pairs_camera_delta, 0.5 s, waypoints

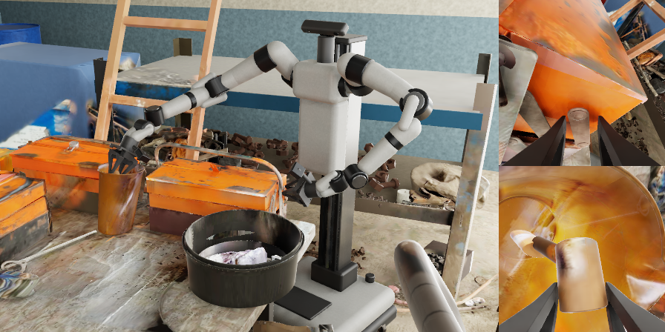R -456 28 1939, -39 91 -15, -54 -35 -76, 38. L 125 82 1912, -77 6 63, 41 -71 57, 27. Camera 887, 0 -94 -34

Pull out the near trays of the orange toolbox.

R: position x=+0 y=+0 z=+0 rotation rx=-0.8 ry=-0.2 rz=-0.1 grip=+15 | L: position x=-6 y=-2 z=+1 rotation rx=-0.6 ry=-0.6 rz=+0.7 grip=-1
